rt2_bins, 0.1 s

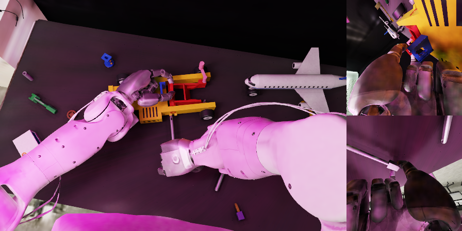R 306 7 36, 8 3 -100, 7 -100 -3, 17, tips -45 -83 196, -44 -109 196, -26 -78 97, -6 -81 91, 13 -87 80. L 526 54 87, 19 -81 -55, 94 31 -13, 23, tips -48 83 192, -49 115 193, -28 80 95, -8 83 91, 11 89 80. Camera 220 2 802, 30 5 -95, 16 -99 0

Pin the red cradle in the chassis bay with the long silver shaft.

0 128 128 128 128 128 128 255 128 128 128 128 128 128 128 128 128 128 128 128 128 128 128 128 128 127 128 128 128 255 128 128 128 128 128 128 128 128 128 128 128 128 128 128 128
